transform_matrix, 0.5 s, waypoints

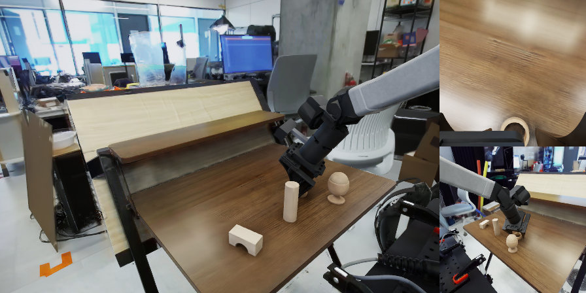R 570 -74 16, 51 21 -83, 39 -92 0, 63. Camera 221 419 363, 77 -53 -36, -58 -82 -4
matrix: 0.768 0.388 0.510 0.570 0.324 -0.922 0.213 -0.074 0.553 0.002 -0.833 0.016; gripper: 0.063

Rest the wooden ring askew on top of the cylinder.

matrix: 0.767 0.392 0.508 0.570 0.327 -0.920 0.217 -0.074 0.552 -0.001 -0.834 0.016; gripper: 0.031
